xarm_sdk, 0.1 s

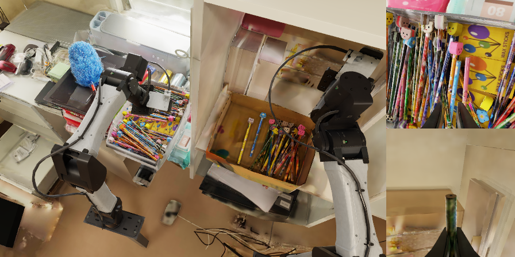R 436 -269 533, 92 -38 3, -38 -92 10, 6. L 366 262 240, 36 -23 -91, -93 -11 -34, 13. Camera -97 -2 962, 50 13 -86, 28 -96 2
right.set_servo_cartesian([435.6, -269.1, 533.0, 71.7, -83.7, 85.9])
right.set_gripper_position(50)
left.set_servo_cartesian([365.5, 262.2, 240.0, -159.4, -14.8, -88.4])
left.set_gripper_position(112)

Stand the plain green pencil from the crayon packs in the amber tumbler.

right.set_servo_cartesian([472.1, -306.5, 514.1, 94.3, -82.6, 53.8])
right.set_gripper_position(0)
left.set_servo_cartesian([384.6, 300.4, 197.9, -171.8, -9.4, -90.7])
left.set_gripper_position(109)
